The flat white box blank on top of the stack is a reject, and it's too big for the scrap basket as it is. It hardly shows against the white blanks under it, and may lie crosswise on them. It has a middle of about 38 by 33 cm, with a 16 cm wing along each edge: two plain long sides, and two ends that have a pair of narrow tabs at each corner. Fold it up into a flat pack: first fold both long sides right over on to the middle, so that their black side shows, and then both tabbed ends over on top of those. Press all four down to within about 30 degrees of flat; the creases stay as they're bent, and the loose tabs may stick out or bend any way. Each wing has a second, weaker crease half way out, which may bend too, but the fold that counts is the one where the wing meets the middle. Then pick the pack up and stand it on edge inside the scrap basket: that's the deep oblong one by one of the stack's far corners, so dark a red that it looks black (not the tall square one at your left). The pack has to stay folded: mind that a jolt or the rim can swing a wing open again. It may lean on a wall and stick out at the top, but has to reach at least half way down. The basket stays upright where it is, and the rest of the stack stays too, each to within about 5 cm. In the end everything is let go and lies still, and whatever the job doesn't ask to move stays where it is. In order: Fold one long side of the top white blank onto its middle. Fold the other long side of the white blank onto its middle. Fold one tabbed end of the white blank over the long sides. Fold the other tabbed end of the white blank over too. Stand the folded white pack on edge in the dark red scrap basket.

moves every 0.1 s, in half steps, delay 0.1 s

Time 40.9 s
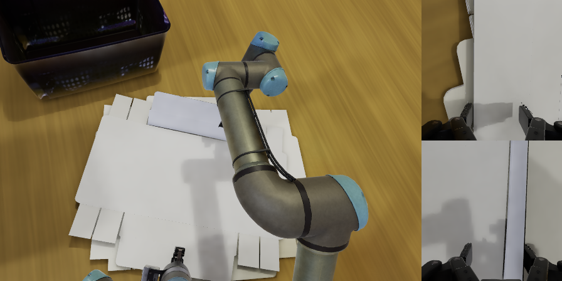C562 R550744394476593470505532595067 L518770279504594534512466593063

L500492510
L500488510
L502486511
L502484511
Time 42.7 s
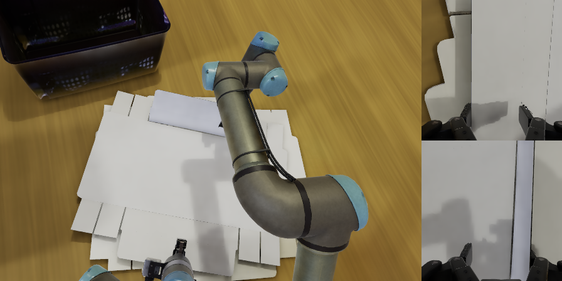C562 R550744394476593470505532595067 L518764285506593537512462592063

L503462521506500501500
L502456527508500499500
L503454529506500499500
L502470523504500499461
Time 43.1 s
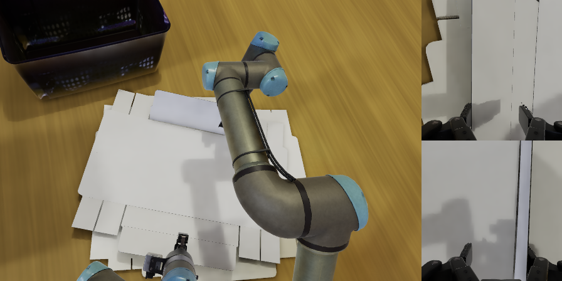C562 R550744394476593470505532595067 L519757289506591541512458590063

L502488512502500500461
L499502504500500500463
L499504504500500500480
L501502506
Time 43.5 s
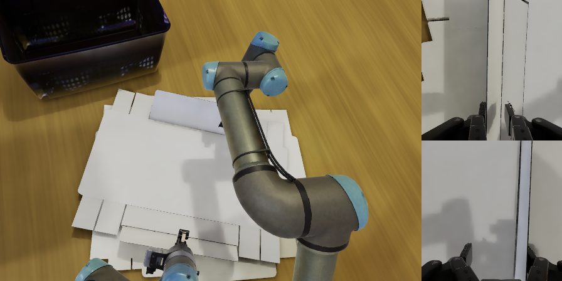C562 R550744394476593470505532595067 L519755291506591542512458590023

L501502506
L501502506
L499502504
L501502504500500500488
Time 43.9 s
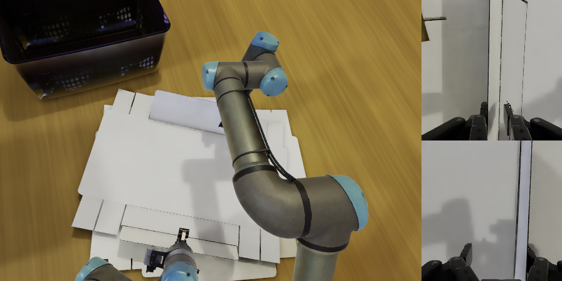C562 R550744394476593470505532595067 L519756292506591542512458590023

L501502504500500500488
L501502504500500500478
L499502504500500500489
L500502502500500500490
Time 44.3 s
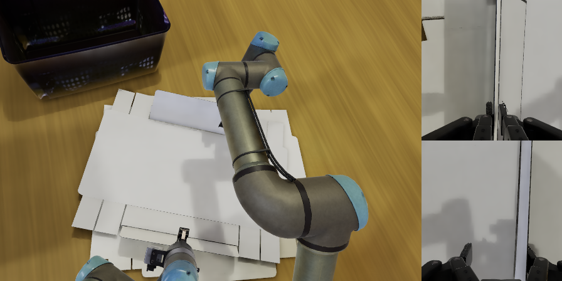C562 R550744394476593470505532595067 L519756293506591542512458590007

hold
hold
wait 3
L499488504
L499478508
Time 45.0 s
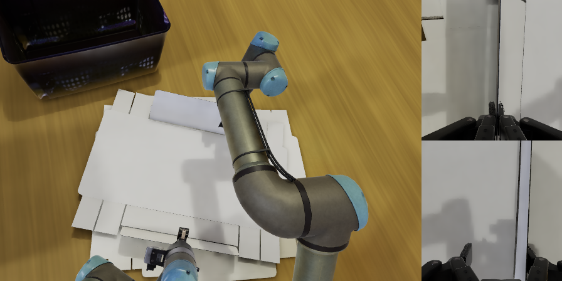C562 R550744394476593470505532595067 L519756293506591542512458590004

L498468512
L498470512
L498472510
L498476514
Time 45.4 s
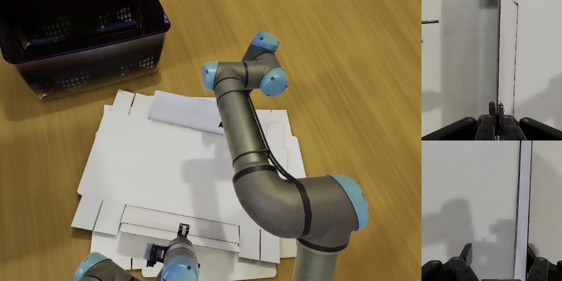C562 R550744394476593470505532595067 L519750295506591542512458590003

L497476518
L498474522
L498474522
L499478518
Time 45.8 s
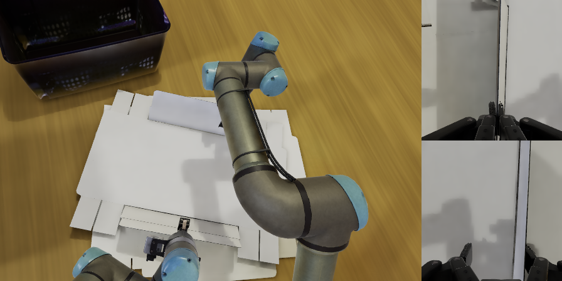C562 R550744394476593470505532595067 L519747298506591542512458590003

L496484522500500500518
L496488526500500500518
L495488532500500498517
L497490530
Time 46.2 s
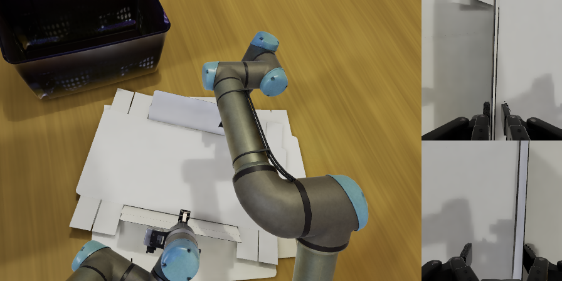C562 R550744394476593470505532595067 L518743303506590542512457590021

L498492526
L497494528498500498536
L495496528498500498536
L493496531499500496535
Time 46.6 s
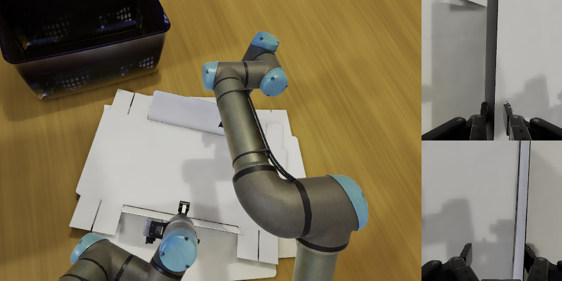C562 R550744394476593470505532595067 L518742309508591542511458590037

L493498531498500498521
L495496532501500496507
R500498490 L495498532501500496512
R497498479 L493498531499500496512
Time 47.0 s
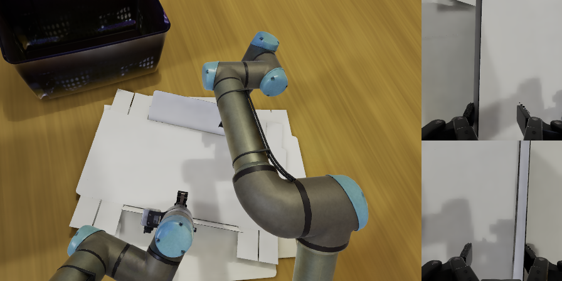C562 R550744393476592470505532595067 L517741314510590542510457590058

R497496471 L491500531499500496512
R495498471 L491500531
R495496471 L489500529499500496500
R495502471 L489500531499500496500
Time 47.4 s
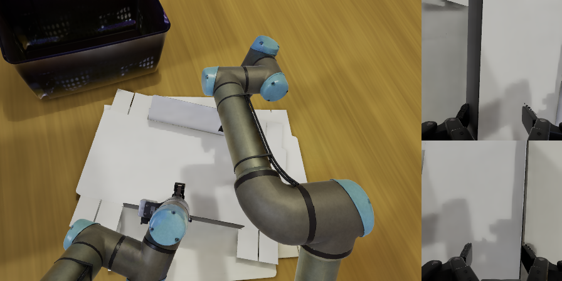C562 R549744388476593470505532595067 L515741320512590541509458590070

R497506471 L489502529499500494500
R497512471 L491504531499500494500
R495512471 L491504531
R495510471 L489504531499500496500
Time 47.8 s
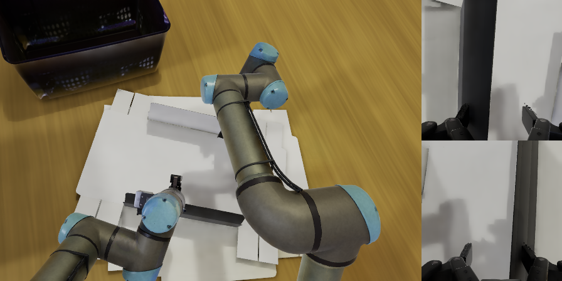C562 R549745382476593470505532595067 L513741325515590541507458591070

R494512473 L489506529501500496500
R496514473 L491508529501500494500
R496516473 L493510529499500494500
R496516473 L491510531
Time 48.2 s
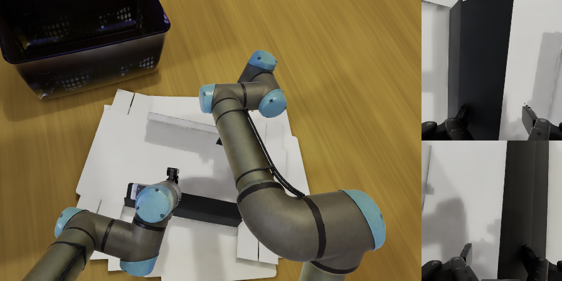C562 R548748377476593470505532595067 L512743331518590541506458591070

R494516475 L491510531499500496500
R494518475 L491514527
R496520475 L491516527501500496500
R498522477 L491516527499500496500
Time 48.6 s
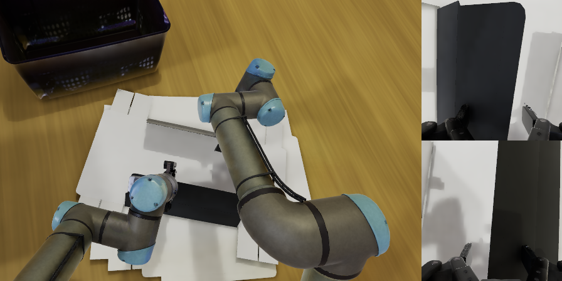C562 R547751372476593470505532595067 L510745336520589540505458591070

R498522477 L491516529
R495520479 L493514527499500496500
R495522479 L494518525
R497524481 L496520524
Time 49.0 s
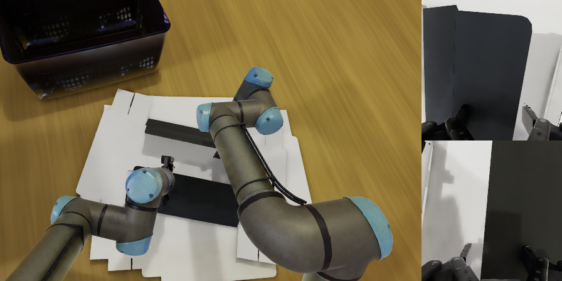C562 R547755368476593470505532595067 L509748341523589540503459591070

R497526483 L496522524500500498500
R497526483 L498522524
R497524483 L496520524501500496500
R498522488 L499524520
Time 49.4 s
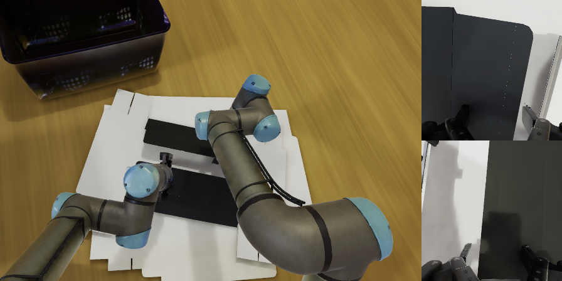C562 R546760365476593470505532595067 L508752345524589540503458591070

R497520491 L499524516
R499520494 L504524515
R499522492 L502520514
R499520492 L502520512
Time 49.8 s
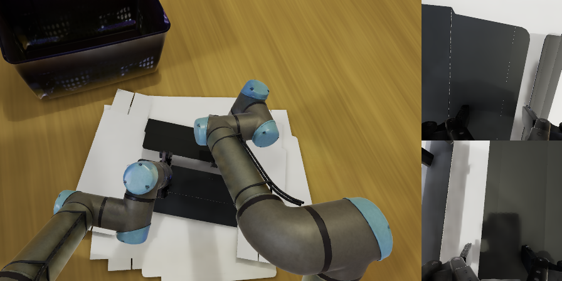C562 R546762364476593471505531595067 L509756348524588540503458591070

R499518494 L500518512
R499512496 L501512508
R498510498 L501510506
R498510498 L501512504
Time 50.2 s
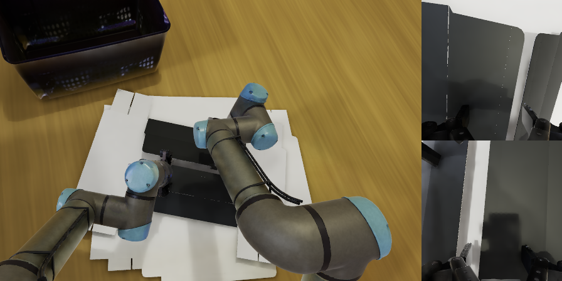C562 R546765363476593471505531595067 L509759350524588540503458591070

R500512500 L501514504
R500510500 L499514504
R500510500 L499510504
R500508500 L499510504
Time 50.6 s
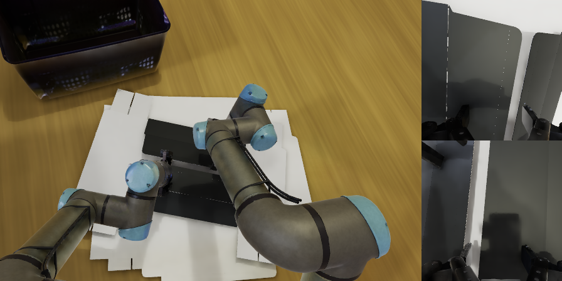C562 R546766363476593471505531595067 L509761351524588540503458591070

R500508498 L499508504
R500508498 L499510504
R500508498 L499508504
R500508500 L499508504
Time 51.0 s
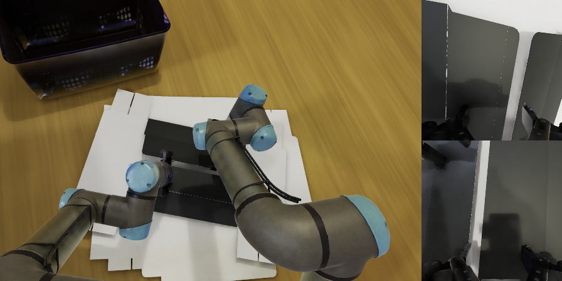C562 R546767363476593471505531595067 L509763351524588540503458591070

R500506500 L500506502
R500506500 L500506502
L500504500
L500506500
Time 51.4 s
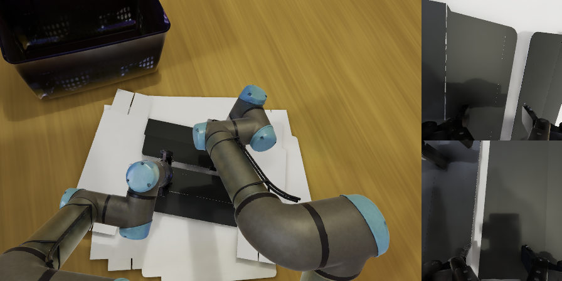C562 R546767363476593471505531595067 L509763352525588540503458591070

L500506500
L500508500
L500506500
L498506498
